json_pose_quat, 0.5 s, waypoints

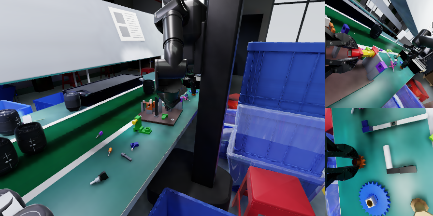R 65 -566 33, -26 4 -96, -15 -99 -1, 20. L 110 -23 105, 42 -83 -37, -74 -8 -66, 26. Camera -341 1039 533, 40 -83 -38, -90 -43 0
{"right": {"position": [0.065, -0.566, 0.033], "rotation": [0.013, -0.988, 0.073, 0.133], "gripper": 0.020}, "left": {"position": [0.110, -0.023, 0.105], "rotation": [0.086, 0.482, -0.673, 0.554], "gripper": 0.026}}

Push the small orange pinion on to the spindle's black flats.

{"right": {"position": [0.069, -0.560, 0.061], "rotation": [0.022, -0.989, 0.066, 0.130], "gripper": 0.000}, "left": {"rotation": [0.086, 0.482, -0.673, 0.555], "gripper": 0.000}}
